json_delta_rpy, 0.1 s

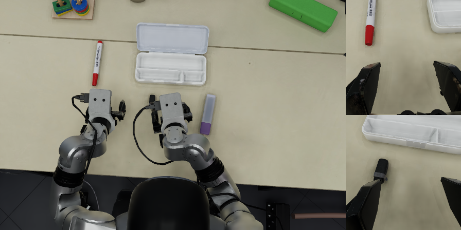R 318 27 56, 74 18 -64, 24 -97 1, 66. L 319 184 59, 77 0 -64, -1 -100 -1, 60. Camera 66 -3 933, 25 2 -97, 8 -100 0

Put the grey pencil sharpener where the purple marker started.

{"right": {"position": {"x": 0.4, "y": 2.7, "z": -0.7}, "rotation": {"roll": -0.3, "pitch": -0.1, "yaw": 0.4}, "grip": 0.79}, "left": {"position": {"x": -0.1, "y": 3.0, "z": -0.1}, "rotation": {"roll": -0.3, "pitch": -0.2, "yaw": -0.2}, "grip": 0.74}}
